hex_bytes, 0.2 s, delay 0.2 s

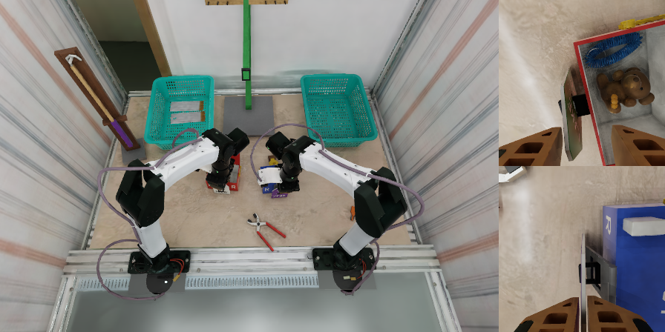R 104 859 400, -12 99 -1, -9 0 100, 3. L -111 854 428, -11 99 6, 31 -2 95, 31. Camera 950, -1 87 49, 100 1 0

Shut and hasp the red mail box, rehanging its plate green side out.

800800800800800800FFF7FD7FF7FA7F77FC804ADB
